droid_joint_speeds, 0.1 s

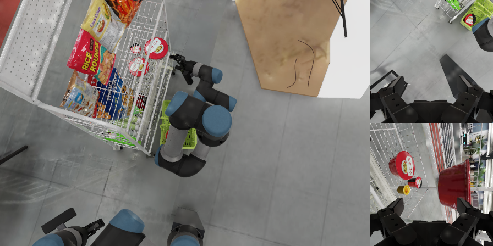R joints -282 116 -129 -86 -24 -165, 291 -621 -227, 88 -24 -40, 36 -20 91, 85. L joints -205 -117 115 -89 -90 18, 330 246 296, 0 0 -100, -68 -74 0, 85. Camera 61 18 1297, 5 -20 -98, -97 -25 0

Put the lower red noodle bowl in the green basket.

[-0.10, 0.22, 0.62, -0.68, 0.26, 0.37, 0.00, 0.00, 0.00, 0.00, 0.00, 0.00, 0.00, 0.00]
